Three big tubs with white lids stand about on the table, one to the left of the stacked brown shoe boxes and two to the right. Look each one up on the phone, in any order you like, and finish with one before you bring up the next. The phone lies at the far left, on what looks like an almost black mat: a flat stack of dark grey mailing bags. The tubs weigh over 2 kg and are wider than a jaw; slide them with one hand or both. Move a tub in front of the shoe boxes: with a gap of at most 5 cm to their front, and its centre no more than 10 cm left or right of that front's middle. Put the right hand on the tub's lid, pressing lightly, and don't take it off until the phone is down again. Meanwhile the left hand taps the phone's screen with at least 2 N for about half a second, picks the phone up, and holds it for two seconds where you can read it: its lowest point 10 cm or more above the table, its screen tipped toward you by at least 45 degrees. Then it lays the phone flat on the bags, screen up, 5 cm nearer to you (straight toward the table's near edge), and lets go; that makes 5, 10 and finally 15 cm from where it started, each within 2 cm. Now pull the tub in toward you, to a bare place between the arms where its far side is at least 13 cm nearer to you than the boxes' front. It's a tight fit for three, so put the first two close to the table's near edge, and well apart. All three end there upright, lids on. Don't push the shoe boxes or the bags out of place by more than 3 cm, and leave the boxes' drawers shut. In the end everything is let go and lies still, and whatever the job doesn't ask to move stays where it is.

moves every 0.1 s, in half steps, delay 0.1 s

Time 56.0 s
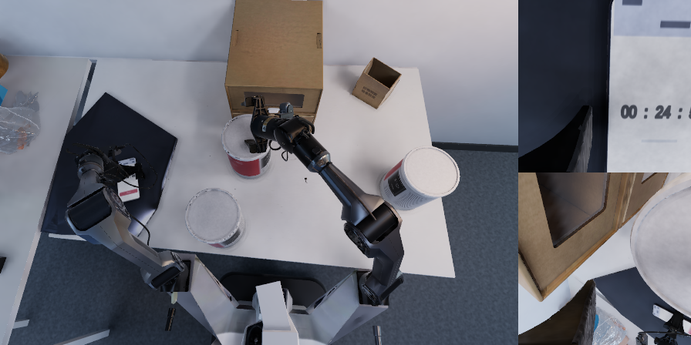C570 R485683356451569552502561421099 L380735332498600507597500523099

R500530498496498494500 L498424502
R500530498496498494500 L496410502
R498530498496498494500 L498406498
R498530498496498494500 L498436498
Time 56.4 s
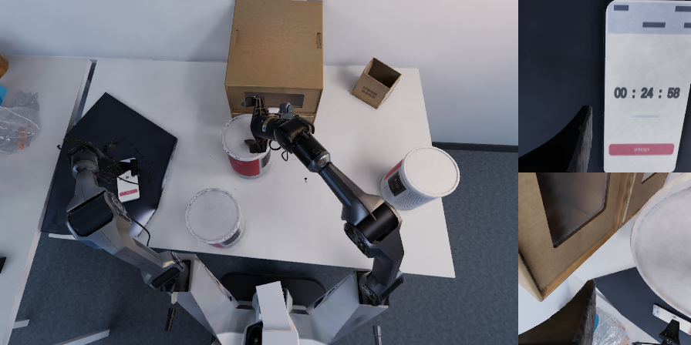C570 R485683356451569552502561421099 L380725332499600507597499523099

R500530498496498494500 L498464498
R500530498496498494500 L498484500
R500530498496498494500 L496488502
R500530498496498494500 L494488502
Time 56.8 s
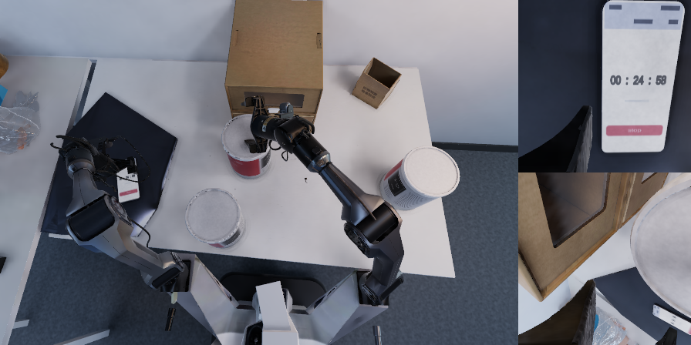C570 R485683356451569552502561421099 L380720331500600507597499523099

R500530498496498492500 L494488504
R500530498496498494500 L494488504
R500530498496498494500 L496492502
R500530500496498494500 L498496500
R500530498496498494500
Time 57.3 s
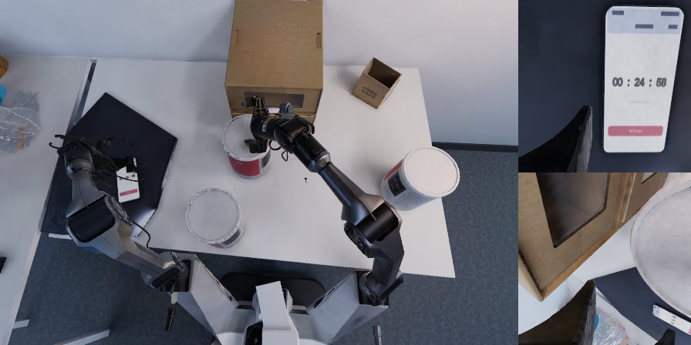C570 R485683356451569552502561421099 L380719332498600508597500523099

R500530498496498494500
R498530498496498494500
R500530498496498494500 L518502507500496494500
R500530498496498494500 L537504512499492490500
R500530498496498494500 L572508524499484482500
R498530498496498494500 L600512534501480476500
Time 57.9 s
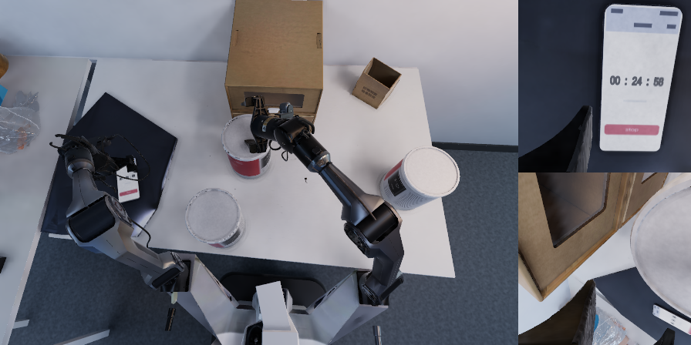C570 R485683356451569552502561421099 L381719332500600508596498527099

R500530498496498494500 L625514541500474468500
R500530498496498494500 L635518540498472464500
R500530498496498494500 L642516538494470462500
R500530498496498494500 L644518538492470460500
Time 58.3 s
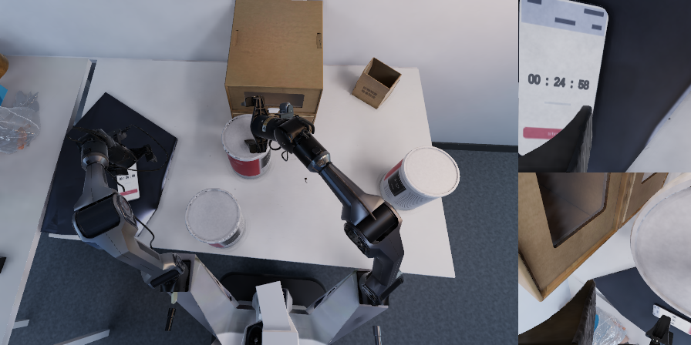C570 R485683356451569552502561421099 L399719340512599510591485540099

R500530498496498494500 L646520537488468459500
R498530498496498494500 L647518539488468459500
R498530498496498494500 L645514544486468459500
R500530498496498494500 L643508548486470459500
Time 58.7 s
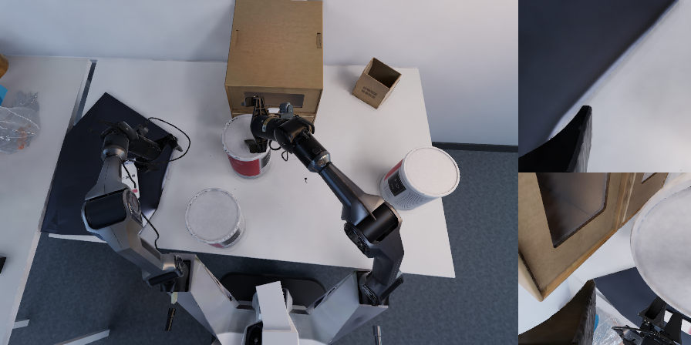C570 R485683356451569552502561421099 L421721346530595510577470556099

R500512500496498494500 L639504548486470459500
R498494500496498494500 L639504544486470459500
R512476497494500492500 L628502539486474461500
R530456496496502494500 L620502537486476465500
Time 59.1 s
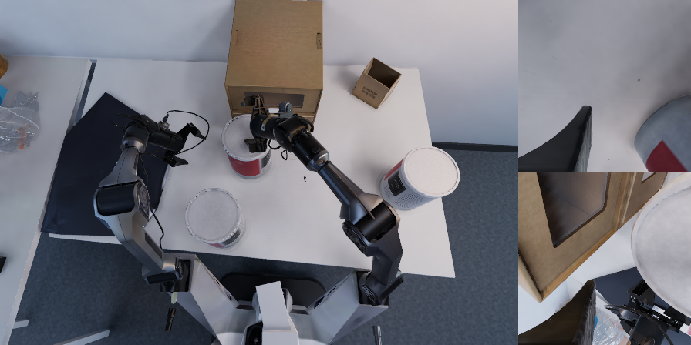C570 R485683356451571551504560420099 L443721354548587510559460570099

R566450490496508496500 L606500534488478471500
R594444490500514500500 L596500530488480473500
R617442481502518502500 L583502521491484479500
R627444474504518504500 L573504516491488483500
